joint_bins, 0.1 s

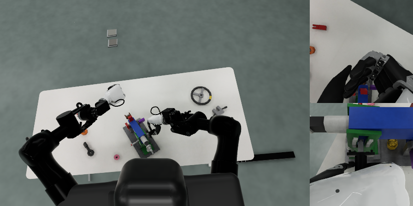R joints 86 -16 -20 80 -48 13 -12, 357 -18 103, -49 41 -77, 84 45 -30, 20, tips -36 124 220, -31 162 204, -40 120 159, -60 125 150, -80 130 142. L joints -103 35 28 -85 115 -5 -2, 518 161 228, 27 11 -96, 52 -85 5, 44, tips 36 115 225, 30 174 207, 41 123 159, 61 128 151, 82 135 145. Camera 22 -29 1224, 41 -1 -91, -6 -100 -2

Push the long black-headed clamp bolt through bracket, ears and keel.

128 128 128 128 128 128 127 0 128 128 128 128 128 128 128 128 128 128 128 128 128 128 128 128 128 128 128 128 128 128 127 128 128 128 128 128 128 128 128 128 128 128 128 128 128 128
